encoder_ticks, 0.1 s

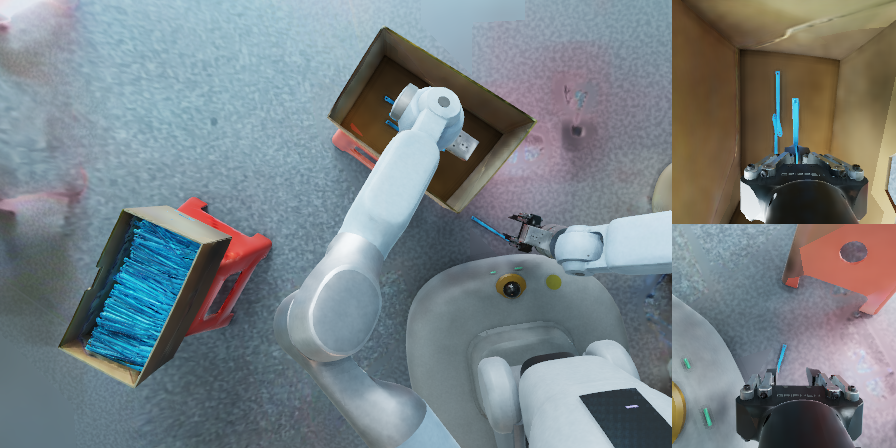R joints 2 69 -105 87 84 -17 24, 275 -37 187, 11 24 -96, 89 -46 -1, 41. L joints -38 -65 100 -73 -15 -2 54, 545 168 440, 2 0 -100, -72 69 -1, 5. Camera 478 250 1515, -9 11 -99, -19 -98 -10
2068,2832,855,3039,3001,1850,2326,41,1617,1311,3181,1220,1876,2028,2668,5

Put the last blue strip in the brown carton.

2052,2845,854,3013,2996,1853,2322,42,1639,1298,3183,1245,1880,2015,2660,0
